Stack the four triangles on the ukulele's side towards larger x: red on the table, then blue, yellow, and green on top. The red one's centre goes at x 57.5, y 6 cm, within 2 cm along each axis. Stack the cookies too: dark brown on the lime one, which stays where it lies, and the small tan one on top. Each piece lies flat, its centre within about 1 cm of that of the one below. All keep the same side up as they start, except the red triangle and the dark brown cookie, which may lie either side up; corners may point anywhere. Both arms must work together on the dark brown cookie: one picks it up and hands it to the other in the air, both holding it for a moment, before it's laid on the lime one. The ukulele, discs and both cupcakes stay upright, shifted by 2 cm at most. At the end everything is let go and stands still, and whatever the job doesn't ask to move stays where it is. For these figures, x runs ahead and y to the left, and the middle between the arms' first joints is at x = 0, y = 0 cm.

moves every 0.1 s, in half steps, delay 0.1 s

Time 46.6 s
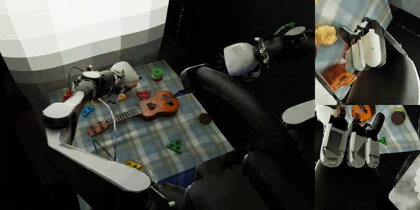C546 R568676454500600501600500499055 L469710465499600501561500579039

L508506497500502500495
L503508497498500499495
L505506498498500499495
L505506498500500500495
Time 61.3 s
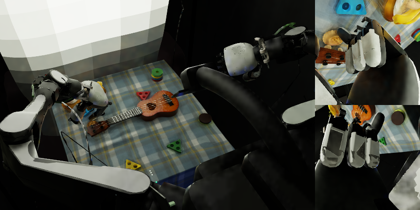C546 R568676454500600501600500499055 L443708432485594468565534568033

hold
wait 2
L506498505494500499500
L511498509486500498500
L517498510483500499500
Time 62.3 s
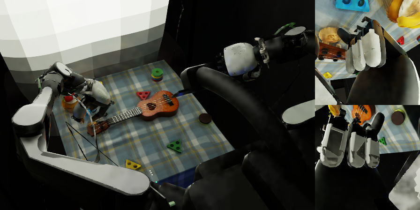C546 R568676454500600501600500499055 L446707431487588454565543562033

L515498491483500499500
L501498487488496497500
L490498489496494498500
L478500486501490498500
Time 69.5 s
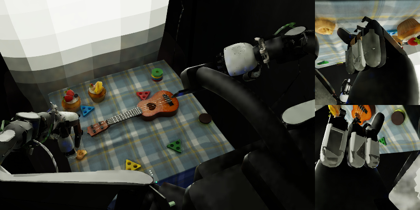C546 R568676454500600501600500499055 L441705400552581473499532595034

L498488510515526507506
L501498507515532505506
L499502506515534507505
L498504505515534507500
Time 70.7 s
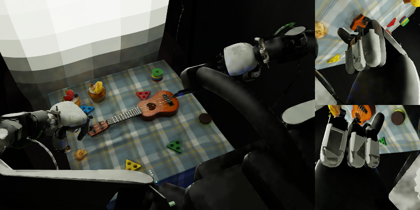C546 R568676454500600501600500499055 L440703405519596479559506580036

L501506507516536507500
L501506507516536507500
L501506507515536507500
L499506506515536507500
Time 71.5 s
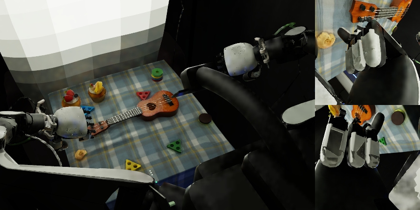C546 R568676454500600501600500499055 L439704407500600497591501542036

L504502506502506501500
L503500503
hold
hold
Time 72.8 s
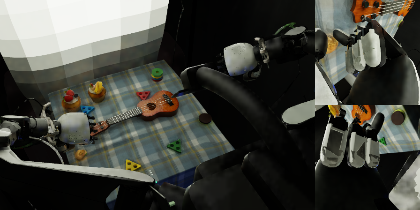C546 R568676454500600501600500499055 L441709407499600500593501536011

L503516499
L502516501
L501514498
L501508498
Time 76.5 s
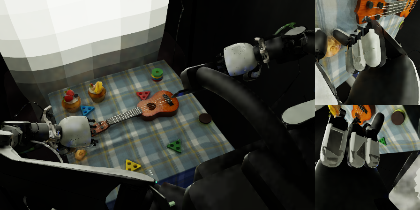C546 R568676454500600501600500499056 L442711405499600503593500537011

L525498428496508498500
L526498426496506498500
L525498424496506500500
L524498421494506499500
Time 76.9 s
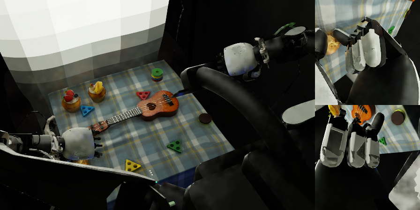C546 R568676454500600501600500499056 L446711394499600503594500533011

L523496425494510499500
L522498426496514500500
L519498438496516500500
L515498447496516500500
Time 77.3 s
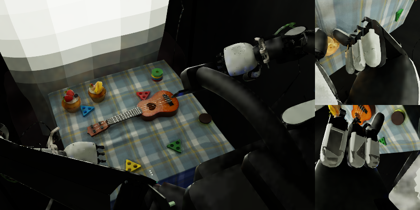C546 R568676454500600501600500499056 L451712382499600503597501525011

L511496455498518499500
L511496455496520498500
L512498459496518498500
L509496469498514499500
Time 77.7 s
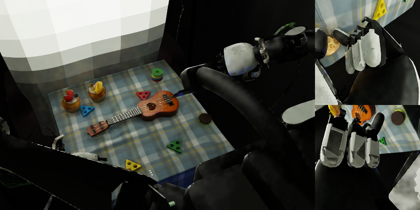C546 R568676454500600501600500499056 L453712374499600502599501513010

L508498473498512499500
L506498481498508499500
L505498485498506499500
L505498483498506499500
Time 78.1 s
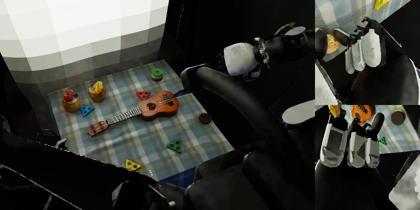C546 R568676454500600501600500499056 L454712370499600502600501506010

L505498478498508499500
L505498478497508501500
L507498479497508501500
L505496485
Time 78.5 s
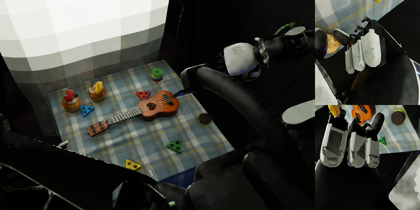C546 R568676454500600501600500499056 L455712367499600502600501502010

L501498492
L500498496
hold
hold
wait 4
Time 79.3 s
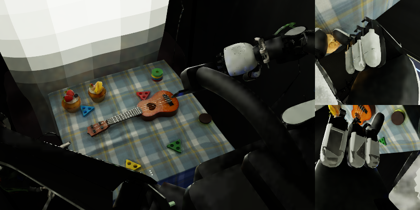C546 R568676454500600501600500499056 L456712366499600501600501500010

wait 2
L500498491
L498498484
L497500477
L495500476
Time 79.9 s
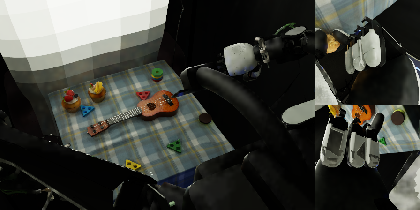C546 R568676454500600501600500499056 L456712363499600500600501500010

L497496488500500500540
L498492499500500500540
L498494505502500501540
L493500506501500503526
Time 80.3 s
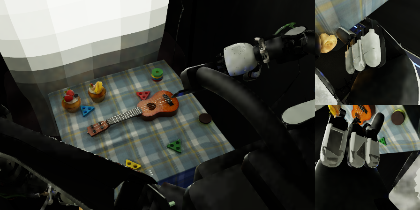C546 R568676454500600501600500499056 L457710361502600500600498499033

L491502505500498504517
L491502505500498504511
L492502503501500503508
L494504504501500503506
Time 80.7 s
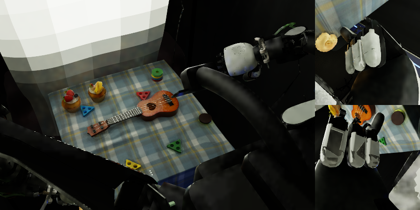C546 R568676454500600501600500499056 L456710361501600500600499500050

L494502504501500503505
L494502504
L494502504
L496492494
L496482485
L497484483501512503500
L497488488502526501500
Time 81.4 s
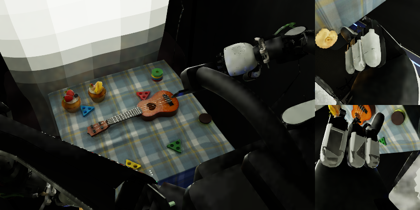C546 R568676454500600501600500499056 L456709359499600499600501497052

L500490496503532499500
L500490504503530499500
L502492505505530498500
L505492504505530498500
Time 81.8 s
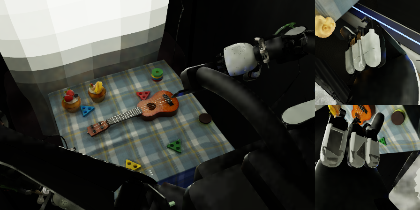C546 R568676454500600501600500499056 L456707355498600498597501476052

L502496505503518497500
L504496511503504497500
L502498510
L501500507
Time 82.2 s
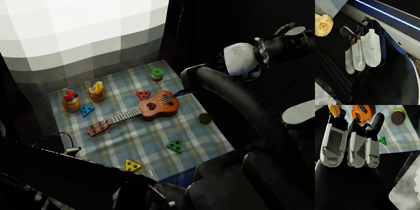C546 R568676454500600501600500499056 L456707355499600499594501465052

L499500506
L500500504
L500500504
L500498504
L500498504
L500500504
L499500506
L499498506
L500498504
L500500504
L502508510503492499496
L504518515503486499500
L502526510502490501500
L500528504
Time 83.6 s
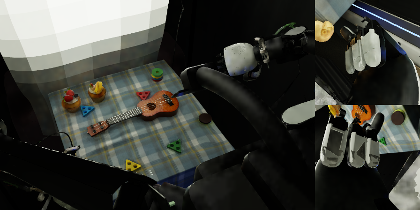C546 R568676454500600501600500499056 L457708357499600500596501471052

L499524502
L501522503
L500514504
L500510504
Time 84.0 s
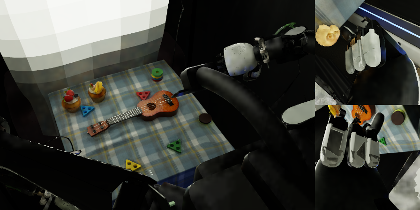C546 R568676454500600501600500499056 L456712356499600500596501471052

L499504506501500498495
L500502504501500498495
L499500506503500499495
L500500504502498501495
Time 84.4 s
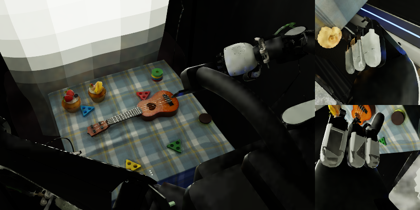C546 R568676454500600501600500499056 L456713357499600500596501471049

L500500504502498501495
L500498504503500499495
L500498504501500498495
L500498504501500498495
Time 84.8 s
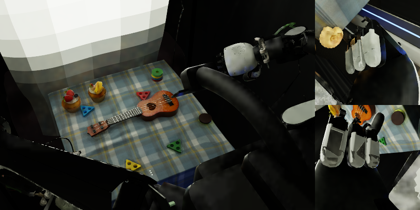C546 R568676454500600501600500499056 L456714357498600500596502471043

L502498505501498498495
L503500503501498498495
L503500503501500498495
L505498504501500498495
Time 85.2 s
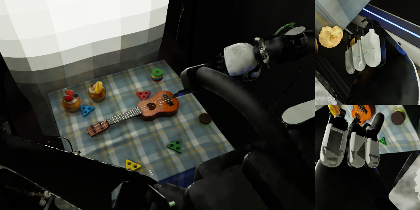C546 R568676454500600501600500499056 L455714357498600500596502471038

L505498504503500499495
L505498504503498497495
L506498505502498496495
L506498507501498498495
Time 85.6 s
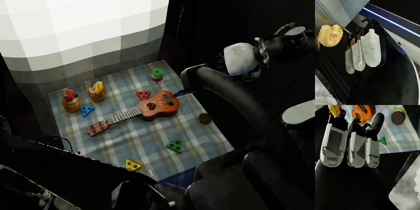C546 R568676454500600501600500499056 L455714356497600500595503470033

L506498507502500496495
L508498508503500497495
L507498510503498497495
L507498510503498497495
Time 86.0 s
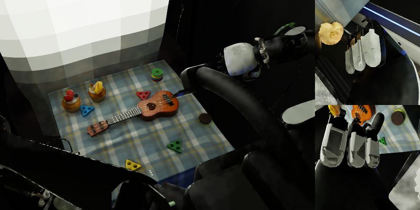C546 R568676454500600501600500499056 L455714356497600499595503470029

L509498510503498497495
L509498510503498497495
L509496510504498495495
L509496510504498495509
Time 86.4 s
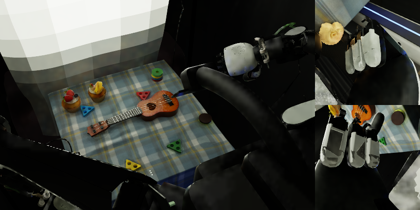C546 R568676454500600501600500499056 L454714355497600499595503470028

L509490510
L509482510
L509460510
L511442509
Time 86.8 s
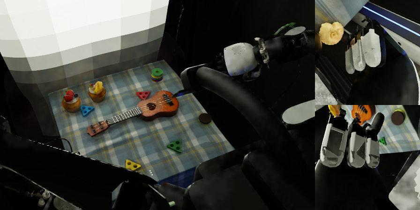C546 R568676454500600501600500499056 L455713356496600499595503470028

L509454509502498495500
L501480507
L498494505
L498498505
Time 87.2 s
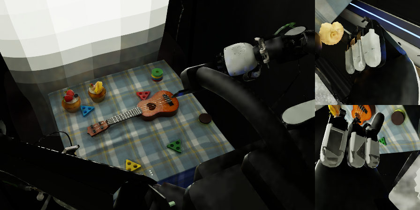C546 R568676454500600501600500499056 L457706356500600500596500471028

L498498505
L499500506
L500500504
L500498504
L500498504
L498500504
L498500504
L498500504
L499498506
R505498509 L517480521
R509498519 L535462535
R512498527 L550448551508498497500
R507500518 L535462540508498497500
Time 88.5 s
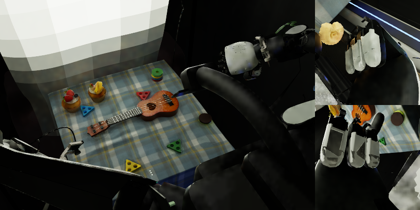C546 R569675456500600500600500499056 L460703359498600497596501471028

R508500517 L538472539507498499500
R509500519 L544478544
R511498525 L562472558506498496500
R510500517 L545478542507500494500
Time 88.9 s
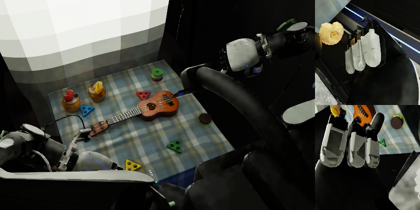C546 R571675460500600500600500499056 L467698366497600498597502474028

R508500517 L546490540506502496500
R509500519 L550496544
R511500525 L566496558503498497500
R509500519 L552494541504500495500
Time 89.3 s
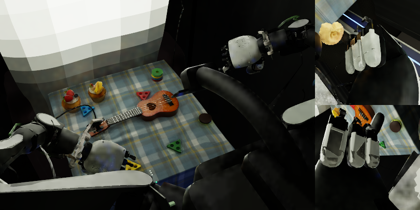C546 R573675463500600500600500499056 L474696374497600499597503475028

R507498518 L550496540
R509498519 L553498543
R508498526 L566496558503500497500
R507500518 L550496540
